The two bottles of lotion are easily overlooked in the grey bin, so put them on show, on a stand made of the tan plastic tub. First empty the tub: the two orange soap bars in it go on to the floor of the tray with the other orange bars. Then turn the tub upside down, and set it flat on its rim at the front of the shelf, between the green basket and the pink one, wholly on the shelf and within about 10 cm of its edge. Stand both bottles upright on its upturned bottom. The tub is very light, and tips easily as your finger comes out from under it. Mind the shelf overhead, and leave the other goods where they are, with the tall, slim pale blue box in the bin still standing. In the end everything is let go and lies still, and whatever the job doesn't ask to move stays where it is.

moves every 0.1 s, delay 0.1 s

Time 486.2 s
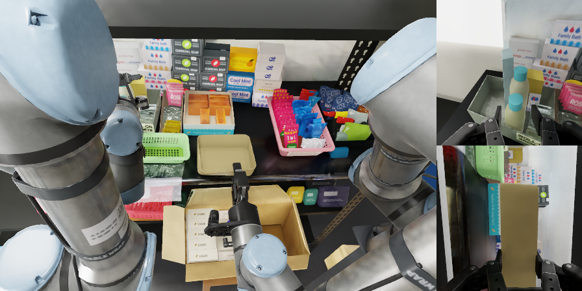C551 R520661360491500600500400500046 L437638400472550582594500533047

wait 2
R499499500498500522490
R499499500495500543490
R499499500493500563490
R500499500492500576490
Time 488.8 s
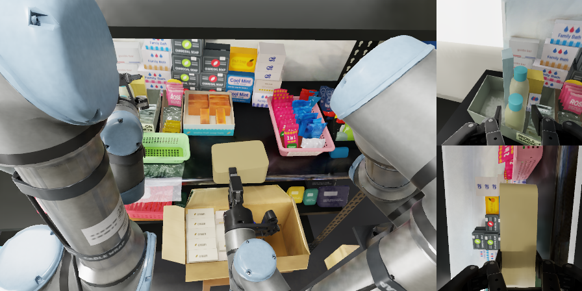C551 R517667359493500600502600500046 L437638400472550582594500533047

R494521500
R495519500
R497517500
R498512500500500501517
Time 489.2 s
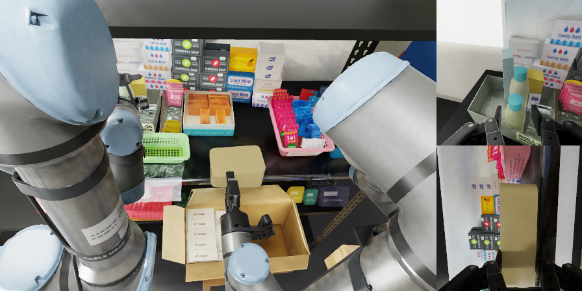C551 R516672359493500600501600500046 L437638400472550582594500533047

R499508500500500501517
R499504500500500501517
R500502500500500500517
R500501500500500500517
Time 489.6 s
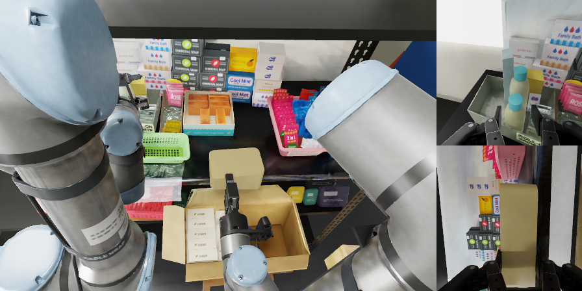C551 R516674359493500600500600500060 L437638400472550582594500533047

hold
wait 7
R500500495
R501500489
R501500483
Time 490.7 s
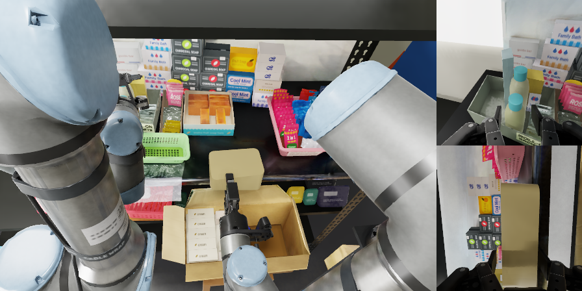C551 R516674359493500600500600500063 L437638400472550582594500533047

R501500478
R502500477
R502500479
R514482485
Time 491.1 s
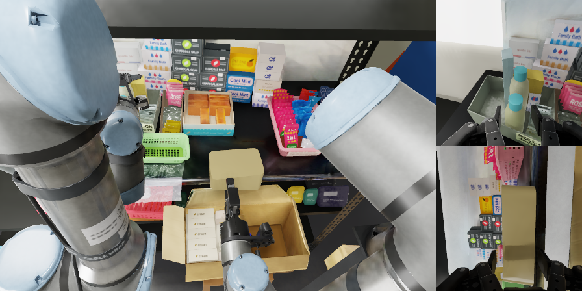C551 R516674354493500600500600500063 L437638400472550582594500533047

R525464491
R524465495
R519472498
R512483499
